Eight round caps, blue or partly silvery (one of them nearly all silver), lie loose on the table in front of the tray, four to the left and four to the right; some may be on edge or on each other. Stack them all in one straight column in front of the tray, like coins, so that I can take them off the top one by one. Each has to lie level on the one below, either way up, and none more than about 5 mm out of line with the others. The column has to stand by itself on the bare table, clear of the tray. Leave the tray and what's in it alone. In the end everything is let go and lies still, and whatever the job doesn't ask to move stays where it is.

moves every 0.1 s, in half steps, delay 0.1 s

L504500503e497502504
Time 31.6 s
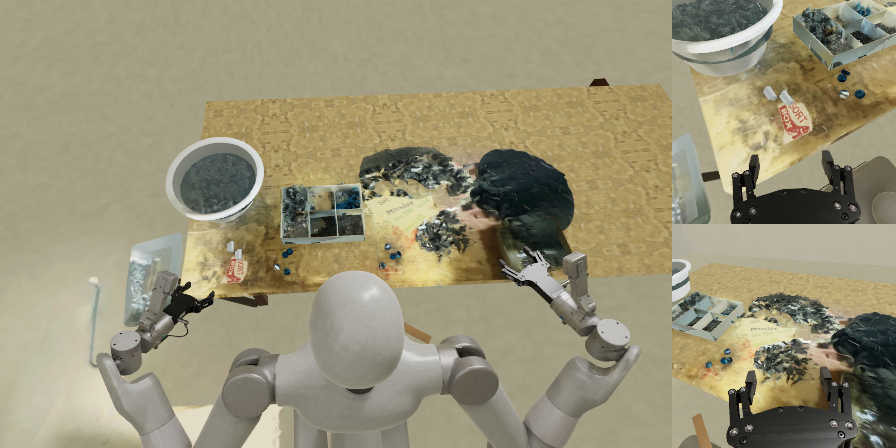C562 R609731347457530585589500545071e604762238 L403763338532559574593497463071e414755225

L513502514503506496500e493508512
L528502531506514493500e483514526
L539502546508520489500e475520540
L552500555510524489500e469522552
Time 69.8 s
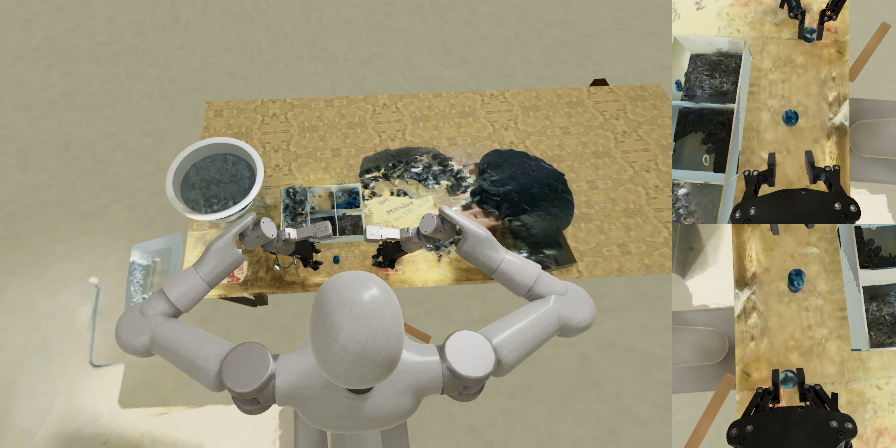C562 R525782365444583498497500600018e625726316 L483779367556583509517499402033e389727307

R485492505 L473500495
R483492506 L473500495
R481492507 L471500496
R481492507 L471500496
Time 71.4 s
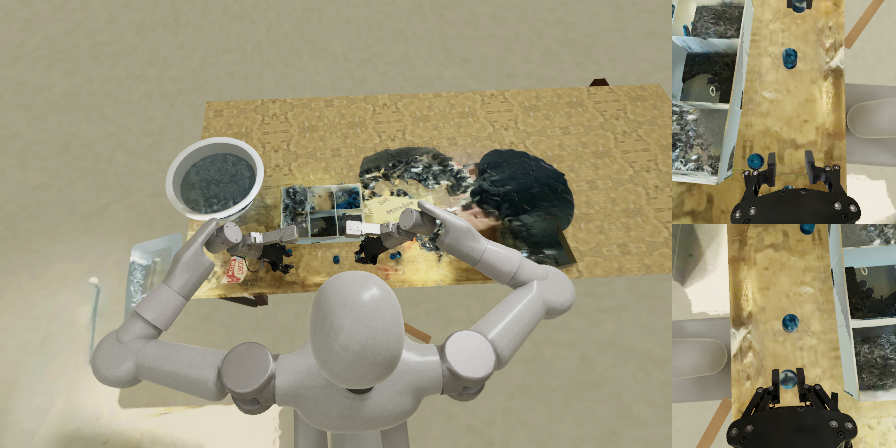C562 R512779367444583498497500600018e617727326 L461780365556582510517500401033e383723291

R485494505 L474504497
R484496508 L474506497
R486496507 L476504496
R486496504 L478504495
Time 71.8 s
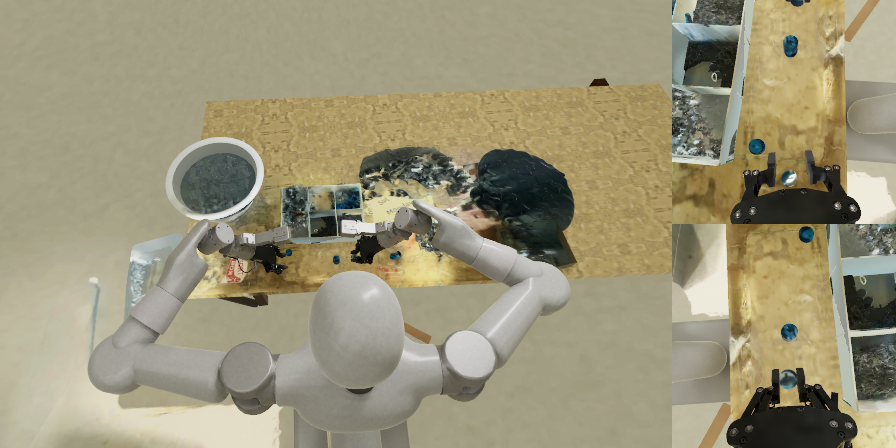C562 R509779367444583498497500600018e615728328 L456780364556582510517500401033e382722289

R488496503 L480504496
R491496504 L486504498
R491496504 L486504498
R491496504 L488504497
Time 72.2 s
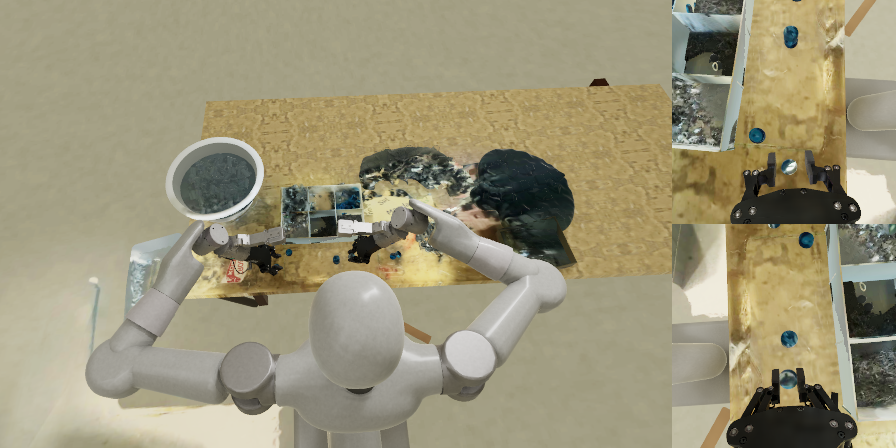C562 R507779367444583498497500600018e614728329 L453780364556582510517500401033e382722287

R491498504 L488504497
R494498505 L488504497
R495498503 L488504497
R495498503 L489504496
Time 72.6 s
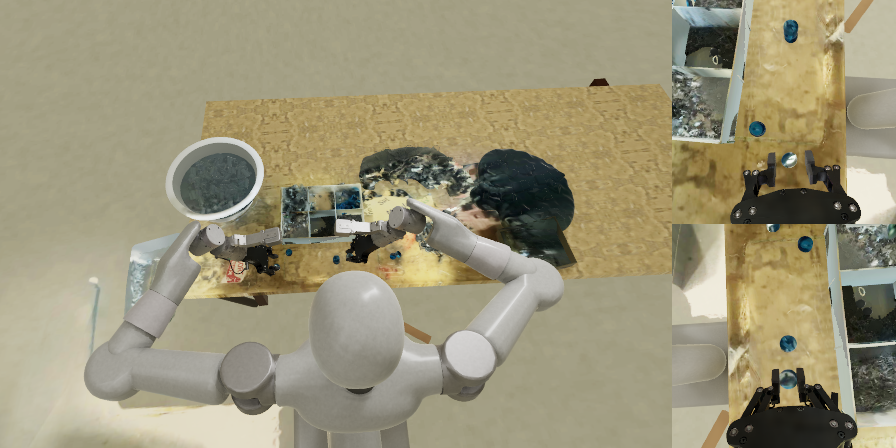C562 R505779368444583498497500600018e612728330 L451781364556582510517500401033e382721286

R495498503 L492504497
R495498504 L492504497
R495498504e498488505 L492504497
R495498503e498486505 L492504497
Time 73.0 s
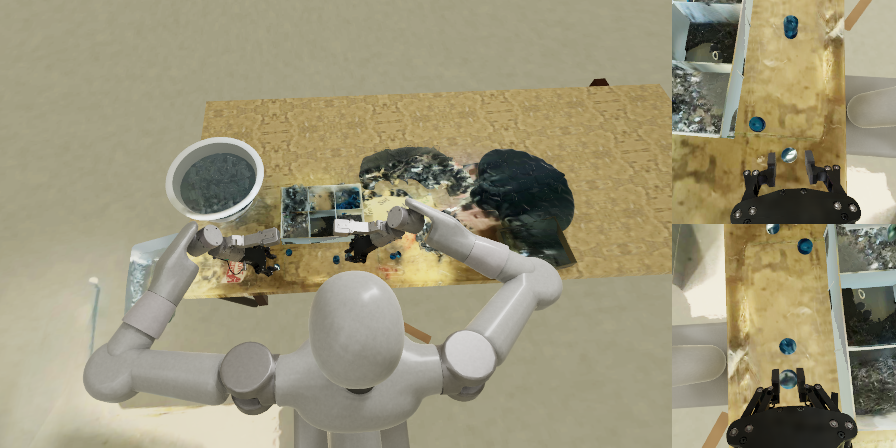C562 R504779368444583498497500600019e612728331 L449781364556582510517500401033e381721285

R497498504 L492504497
R497498504 L492502497
R497498504 L492502497
R497498504 L495502498
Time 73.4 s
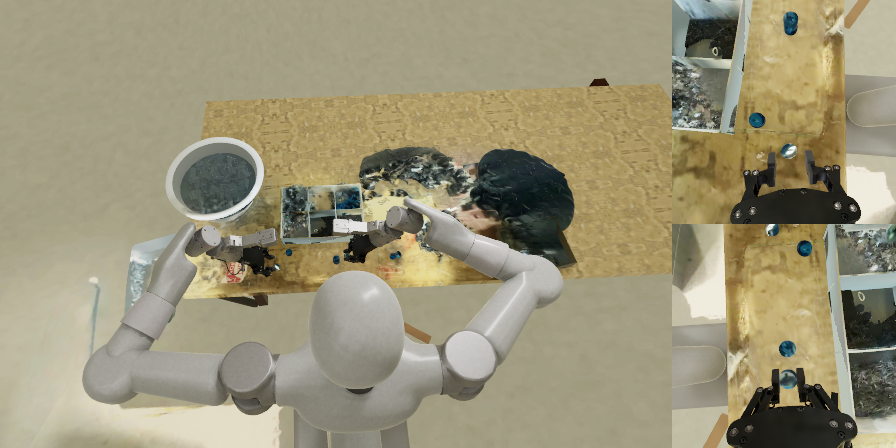C562 R504779368444583498497500600019e611727331 L448781363556582510517500401033e381721284

R496500502 L495504498
R496500502 L495504498
R496500502 L492504497
R497500504 L492502497
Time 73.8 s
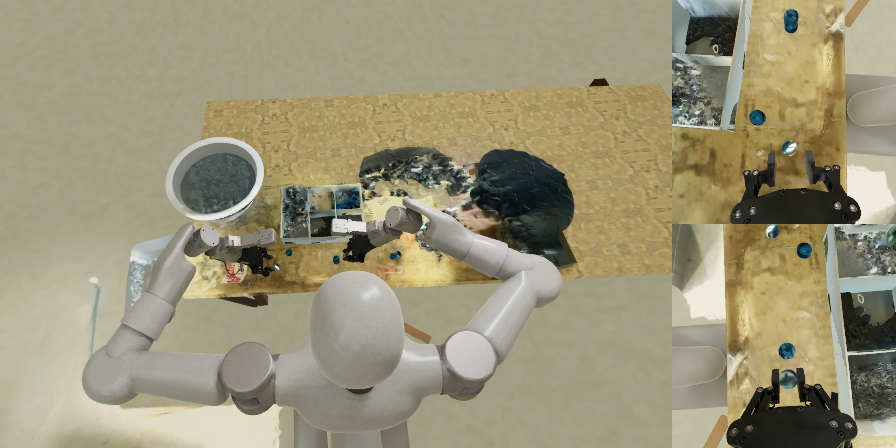C562 R503779368444583498497500600019e611727332 L447781363556582510517500401033e381721284

R497500504e497488504 L492502497
Re499486503 L496502497
R500498504 L497502499
L499502498e499490498
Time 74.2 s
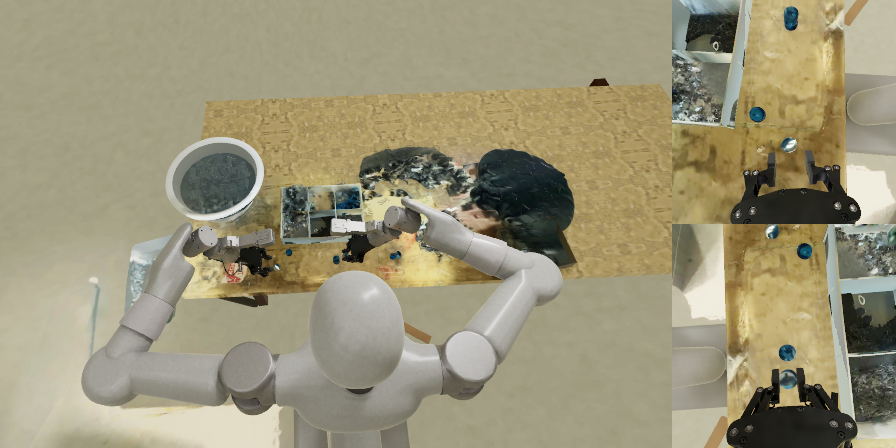C562 R503779368444583498497500600019e611726332 L446781363556582510517500402033e381721284

Le499490498
hold
hold
hold
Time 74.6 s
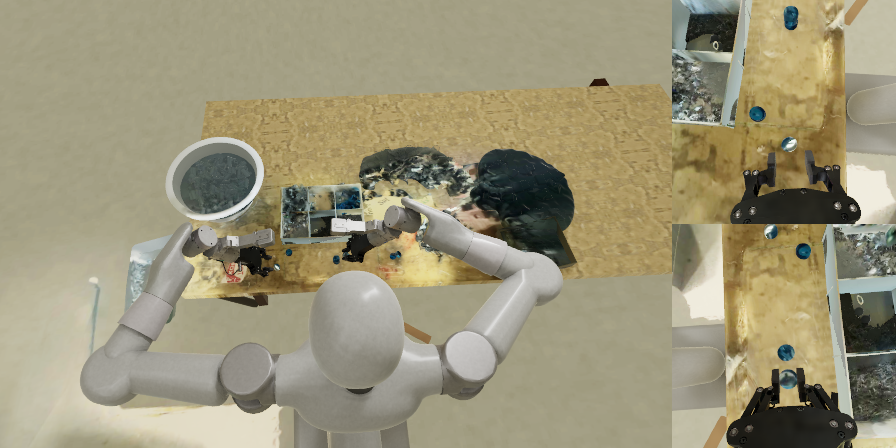C562 R503779368444583498497500600019e611725332 L446781363556583510517500402033e381720284

hold
hold
hold
hold
